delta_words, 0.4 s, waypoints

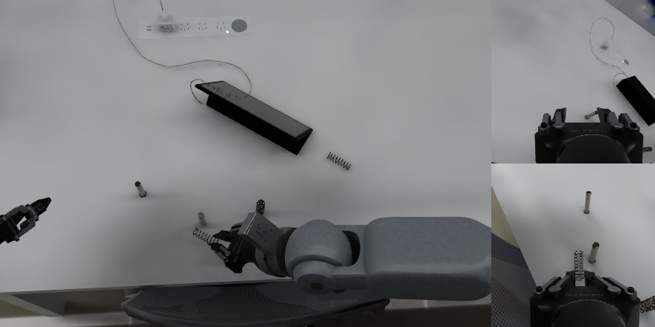R -61 964 258, -56 77 30, 48 0 88, 15. L -336 788 266, 22 71 67, 86 -47 22, 52. Camera 1002, 0 92 40, 100 0 0

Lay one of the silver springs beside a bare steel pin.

R left 10 down 20 away 10 tipaway 0 close 15 L right 0 tipaway 0 open 1
